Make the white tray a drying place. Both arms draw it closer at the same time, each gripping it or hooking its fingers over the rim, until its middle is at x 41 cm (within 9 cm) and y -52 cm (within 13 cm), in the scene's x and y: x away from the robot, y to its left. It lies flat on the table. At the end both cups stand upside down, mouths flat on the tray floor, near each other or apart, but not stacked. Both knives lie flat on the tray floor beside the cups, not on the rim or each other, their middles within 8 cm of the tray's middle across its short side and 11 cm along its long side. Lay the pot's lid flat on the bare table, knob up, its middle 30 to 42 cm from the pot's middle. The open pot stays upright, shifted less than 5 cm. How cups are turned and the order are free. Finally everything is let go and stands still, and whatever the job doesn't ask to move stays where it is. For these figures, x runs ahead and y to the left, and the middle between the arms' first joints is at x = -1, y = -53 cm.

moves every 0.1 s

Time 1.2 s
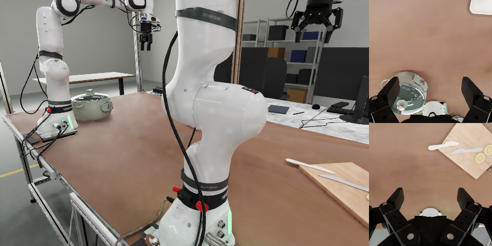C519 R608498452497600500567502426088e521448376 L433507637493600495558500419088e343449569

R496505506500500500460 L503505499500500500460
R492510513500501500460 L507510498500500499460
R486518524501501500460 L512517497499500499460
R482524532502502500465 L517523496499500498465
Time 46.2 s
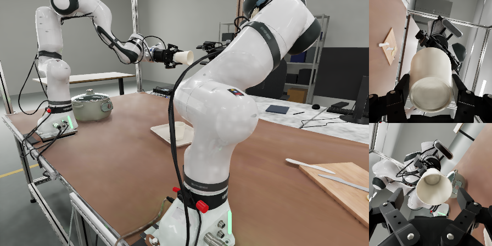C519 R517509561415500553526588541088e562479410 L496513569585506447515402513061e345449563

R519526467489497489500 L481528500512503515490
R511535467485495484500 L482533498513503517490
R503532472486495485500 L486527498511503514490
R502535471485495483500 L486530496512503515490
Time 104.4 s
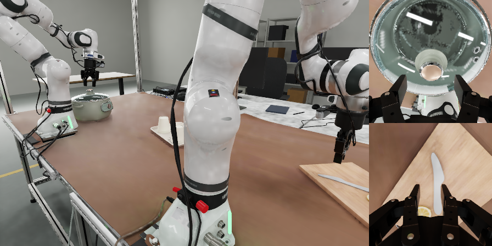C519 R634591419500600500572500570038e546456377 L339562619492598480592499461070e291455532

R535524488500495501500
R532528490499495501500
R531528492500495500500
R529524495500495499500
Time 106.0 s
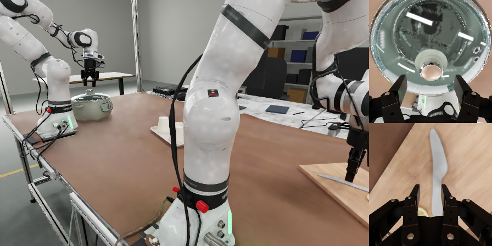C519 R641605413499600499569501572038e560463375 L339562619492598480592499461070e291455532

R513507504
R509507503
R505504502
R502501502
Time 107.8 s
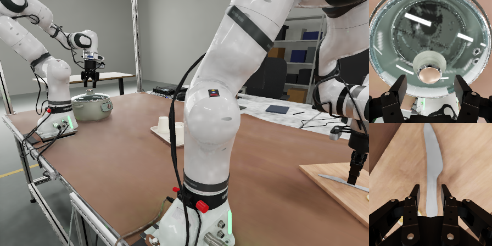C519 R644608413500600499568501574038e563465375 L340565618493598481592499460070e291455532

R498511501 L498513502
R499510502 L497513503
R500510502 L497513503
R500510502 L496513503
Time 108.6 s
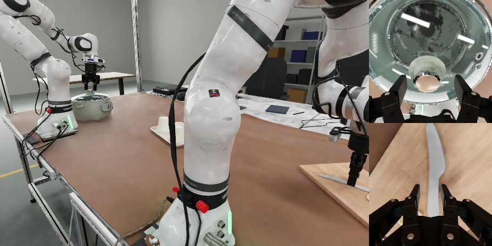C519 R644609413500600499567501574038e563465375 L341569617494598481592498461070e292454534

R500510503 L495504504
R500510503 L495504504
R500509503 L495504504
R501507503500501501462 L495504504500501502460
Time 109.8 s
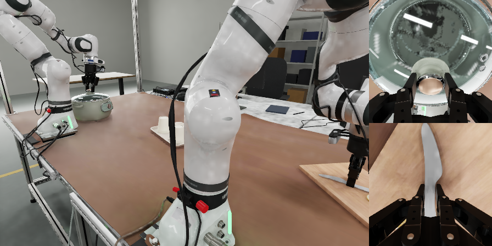C519 R644611414500600499568500573021e564467375 L339570618492598481592499460043e293453535

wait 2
R499491500 L501492500
R499483500 L501485500
R499466500 L501474500
R497450500 L501464500
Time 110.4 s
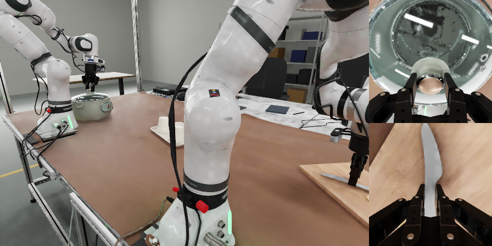C519 R645609414500600498568501573021e564466375 L339569619492598480592500460042e293453535

R495445501 L501457499
R492445501 L502453499
R490460500 L504461496
R489476499 L506470493501499496490
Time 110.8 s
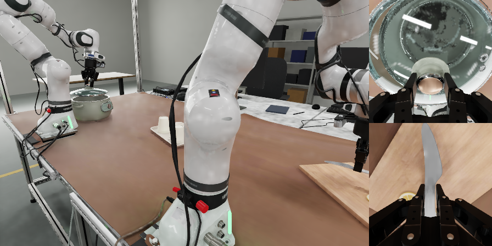C519 R647596414501600497568502573021e557462376 L337561621488597480591503459042e293453534

R488488499503499502490 L507478490500499495490
R488495499503499502490 L508482489500499495490
R489496499 L508483489500499495490
R492496499 L508483490500499495490
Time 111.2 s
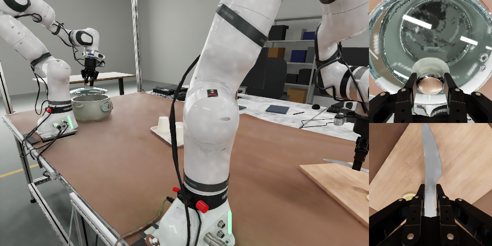C519 R645595414499600499568502573021e556460375 L338560620488597479591502460042e293454534

R495495500 L507484493501499495490
R498495500 L505487496502499496490
R500497501 L503491499502499497490
L501495500
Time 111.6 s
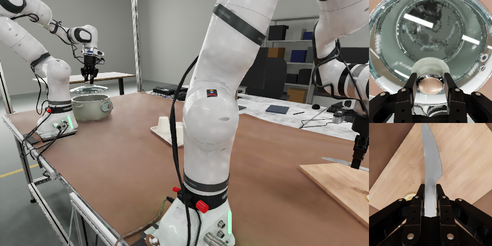C519 R643593414499600499568501574021e554459375 L339556619492598480592499460042e290456531

R502501501 Le495503499
R502502501 L499502500e497501502
R502502501 L499504500
R502502501 L499504500
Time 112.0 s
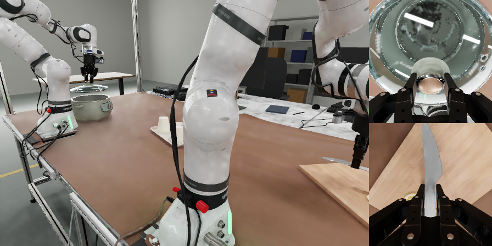C519 R643593414500600499568501574021e554459375 L339555618493598480592499460042e289456530

R502502501 L500504501
R502502501 L500503501
R502502501 L500502502
R502502501 L500502503
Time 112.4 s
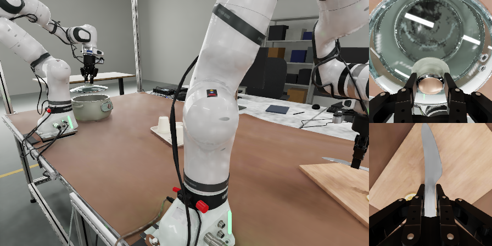C519 R643593414500600499568501574021e554459375 L340556618493598479592498461042e289456530

R502502501 L499501503
R502502501 L498501503
R502502501 L498501503
R502502501 L498501503
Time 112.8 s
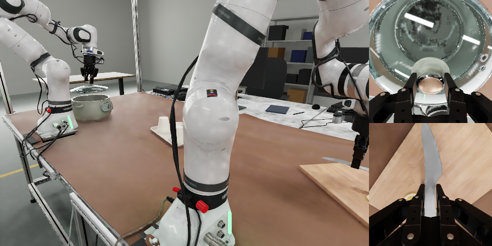C519 R643593414500600499568501574021e554459375 L340556618493598480592499461041e288456530

R502502501 L499501503
R502502501 L500501502
R501502500
R502501500
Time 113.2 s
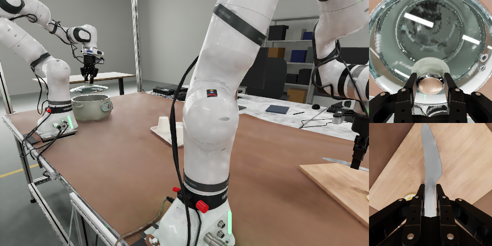C519 R643594414500600499568501574021e554459375 L339556618492598480592499461041e288456530

hold
hold
hold
hold
hold
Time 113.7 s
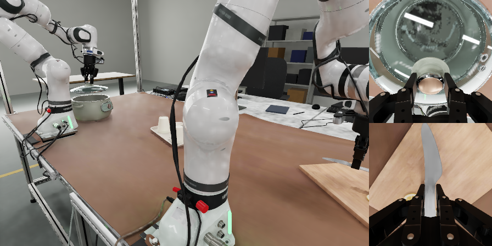C519 R644594414500600499568501573021e554460375 L339556618492598480592499461041e289456531

hold
hold
hold
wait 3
R491499507 L505499500
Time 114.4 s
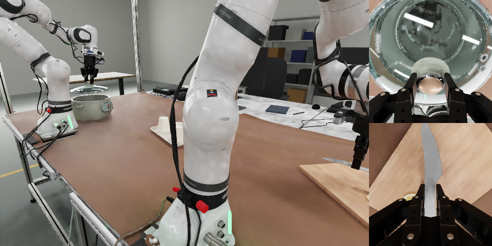C519 R644594414500600499568501573020e554460375 L339557618492598480592499461041e289456531

R484498514500501500490 L511499500
R473497523 L518499500
R464496528500503500490 L523499499
R457494531500504500490 L527499498
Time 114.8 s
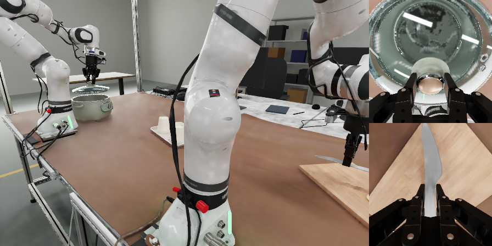C519 R639595421498600499567501574020e554459377 L343557619491598482592501460041e289456533

R464492521500504499490 L522499498
R463489519500504498490 L525498498
R462488519500504498490 L527497498
R458488523500504498490 L532497498
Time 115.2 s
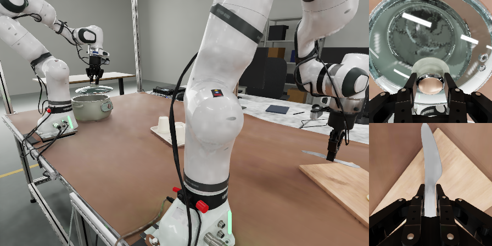C519 R631594430498600500569502573020e550458380 L349557618491598482592501460041e291454536

R464489518499504498490 L527497498
R462489519499504498490 L528497498
R461490520500504498490 L529497498
R458490523500504498490 L532497498
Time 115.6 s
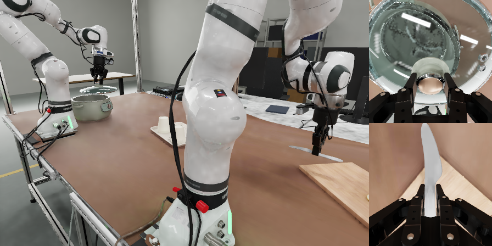C519 R622593438497600499570502572020e546456382 L356557618491598482591501460041e293452539

R464491517500504498490 L526497499
R464490517500504497490 L527497499
R463490518500504497490 L528498498
R459490521500504498490 L532497498
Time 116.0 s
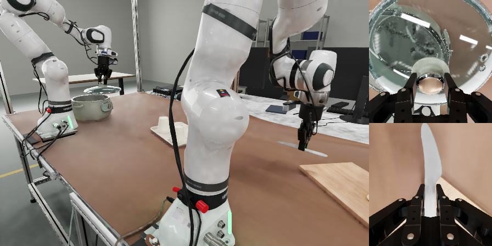C519 R613592446498600500571502571020e543455384 L363557618491598482591501459041e297450543

R465491516500504498490 L527497498
R465490516499504498490 L528497498
R464490517499504497490 L529498498
R460490521499504498490 L532498498
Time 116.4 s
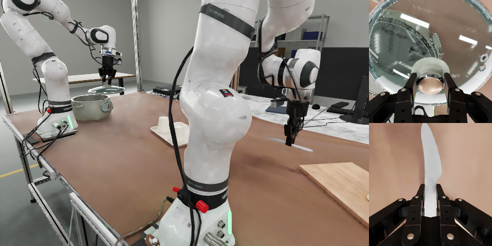C519 R604591455498600500572502570020e540454386 L370557618491598482591501459041e300449546

R466491515499504498490 L526498498
R465491515499504498490 L527498498
R464491515499504498490 L528498498
R461491518499504498490 L532497498
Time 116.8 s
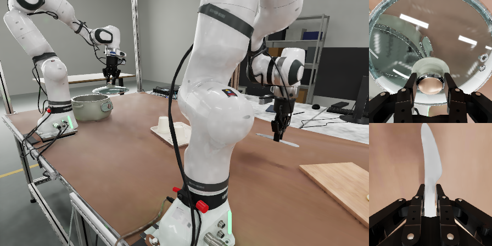C519 R596590463498600500573502568020e537454388 L377558618491598482591501459041e305447549

R467491512499504498490 L527497498
R466491513499504498490 L528497498
R466490514499504498490 L529498498
R462490518499504498490 L531498498498499498490
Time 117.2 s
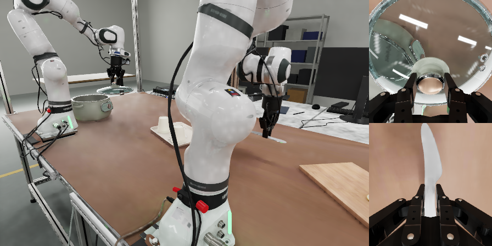C519 R586590471498600500574501567020e535454390 L384558617491598482591501459041e309446552

R468490513499504498490 L526498498
R468490515499504498490 L527498498498498499490
R469490517499504498490 L528498498497498499490
R466490521499504498490 L531497498497498498490
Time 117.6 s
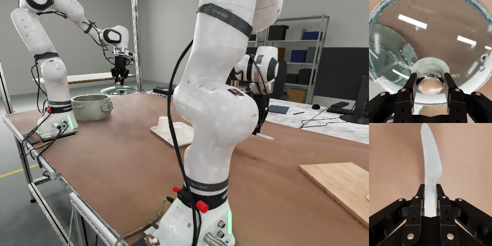C519 R577589479498600501575501566020e533454392 L391558617490598483591502459041e314446554

R473491516499503498490 L526497499497498498490
R472492518498503498490 L527498499498498499490
R472493520498503498490 L528498499498498499490
R469494525498503498490 L532498498498498498490
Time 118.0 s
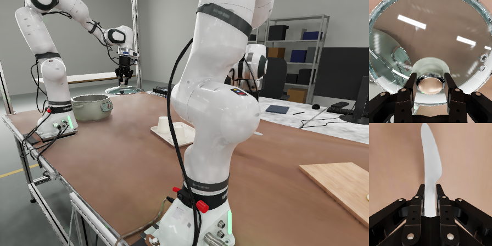C519 R567587486498600501577501564020e532454393 L398558617490598483591502458041e319445557

R475496520498503499490 L527498498497498498490
R475499522498503499490 L527500498497498498490
R474501524498503499490 L527502499497498499490
R471501528498503499490 L530503499498497498490
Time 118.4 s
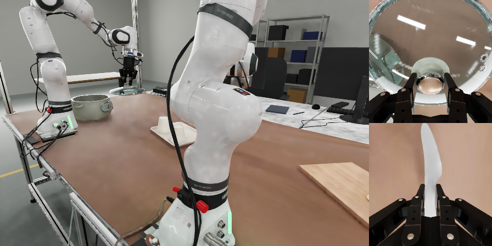C519 R559586493499600500578501562020e531455396 L405559616490598483591502458041e324445559

R476502523 L525502499498498498490
R475501525 L525506499497498498490
R474501526 L524508498497498499490
R470500530499503498490 L526511499497497499490
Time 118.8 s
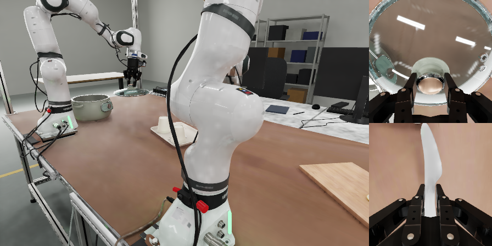C519 R550586501498600500579501561020e533457400 L411561616490598483591502458041e330446561

R475500524499502498490 L522509499497497499490
R474501525499502498490 L522511499498498498490
R474501526499502499490 L521514499498498498490
R472500530499503499490 L521516499498498498490
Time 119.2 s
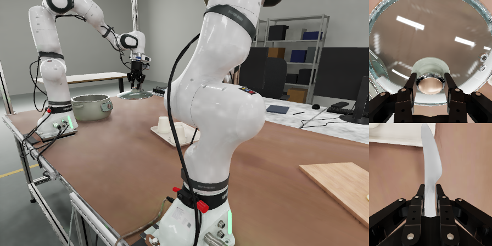C519 R541586509498600500580501560020e533459405 L417566616490598483591502458041e336447563

R478500525499503499490 L517513499497497498490
R477501527499503498490 L517514499497497498490
R476501528499503498490 L517516500497497498490
R473501532499503498490 L518518500497498498490
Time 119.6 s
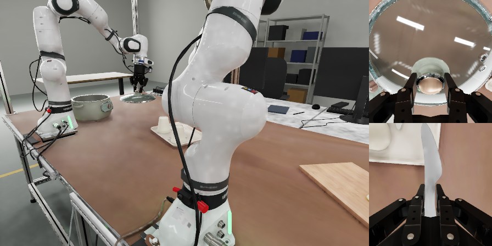C519 R532585517498600500581502559020e534462411 L421571616490598483591502459041e341448565

R479500526499502498490 L515514499497498498490
R478500527499502498490 L515516499498498498490
R477500529499503498490 L515517500498498498490
R474500533499503497490 L516519500498498498490
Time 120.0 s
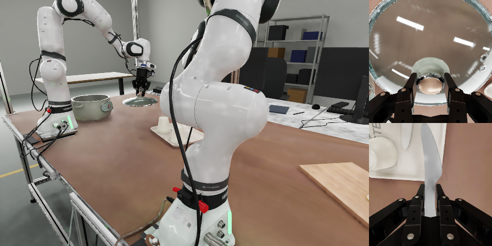C519 R523585524497600499582503558020e533466417 L425577616490598483591502458041e347450567

R479500527499503497490 L513515500497498498490
R478500529500503498490 L512517500497498498490
R477500531500503498490 L511519500497498498490
R475499534500503498490 L511522500497498498490
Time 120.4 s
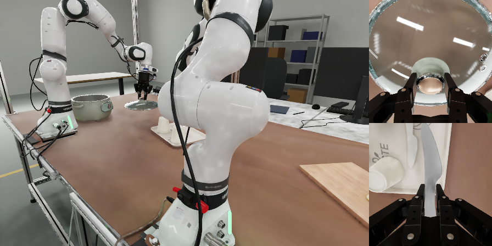C519 R514585532497600499582503557020e532471423 L427583615490598483591502459041e352452569

R480499528500503497490 L509517500497498498490
R479507529500503497490 L507520501497499498490
R479514529500503497490 L505522501497499498490
R478518531500503498490 L504524501498499498490
